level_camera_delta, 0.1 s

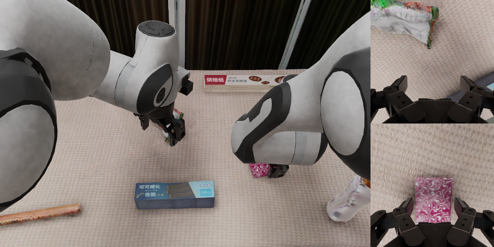R 231 801 432, 0 100 0, 24 0 -97, 67. L -66 715 469, -5 100 -7, 83 0 -56, 85. Camera 821, 0 82 58, 100 0 0

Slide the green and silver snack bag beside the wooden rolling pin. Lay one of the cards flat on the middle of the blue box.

R500500500500500500501 L500495542502462506499
